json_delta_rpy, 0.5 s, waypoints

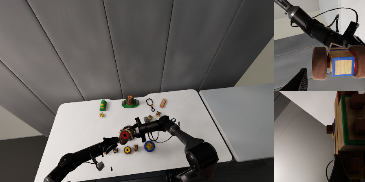R 256 -19 241, 6 88 -48, -83 -22 -51, 31. L 168 54 336, 35 -93 -15, 11 20 -97, 99. Camera -75 -47 1007, 65 -4 -76, -9 -100 -3

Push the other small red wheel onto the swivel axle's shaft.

{"right": {"position": {"x": 0.2, "y": -0.4, "z": -0.4}, "rotation": {"roll": -0.2, "pitch": 0.1, "yaw": 0.3}, "grip": 0.00}, "left": {"position": {"x": 20.8, "y": -39.4, "z": -1.2}, "rotation": {"roll": -0.2, "pitch": -0.9, "yaw": 0.5}, "grip": 1.00}}
